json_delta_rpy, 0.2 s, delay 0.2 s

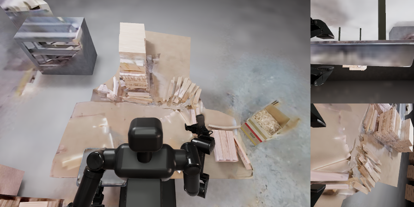R 354 -333 230, 77 22 -60, 27 -96 -1, 107. L -49 338 19, 100 -1 -7, 7 0 100, 59. Camera -198 -33 1376, 53 -2 -85, 1 -100 2

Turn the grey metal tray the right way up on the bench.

{"left": {"position": {"x": -0.2, "y": -0.8, "z": 2.1}, "rotation": {"roll": 0.0, "pitch": -0.4, "yaw": 0.0}, "grip": 0.00}}
